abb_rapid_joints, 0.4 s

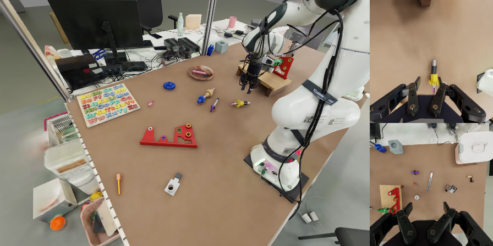R joints 0 1 3 -83 -1 86 7, 557 -487 485, 0 -4 -100, -4 -100 4, 88. L joints -39 11 -1 -132 6 126 65, 351 256 89, -19 23 -95, -93 28 25, 55. Camera 4 1086 669, 47 -45 -76, -62 -78 7
T_ROB_R: MoveAbsJ [0.5,0.8,2.8,-83.1,-1.4,85.6,7.3], vmax, fine, tool0;
T_ROB_R: g_MoveTo 88.0;
T_ROB_L: MoveAbsJ [-38.6,11.3,-0.9,-132.2,5.6,126.4,65.2], vmax, fine, tool0;
T_ROB_L: g_MoveTo 54.8;

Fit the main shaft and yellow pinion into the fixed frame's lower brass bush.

T_ROB_L: MoveAbsJ [-37.6,9.7,-0.3,-136.1,6.4,129.4,68.9], vmax, fine, tool0;
T_ROB_L: g_MoveTo 55.3;
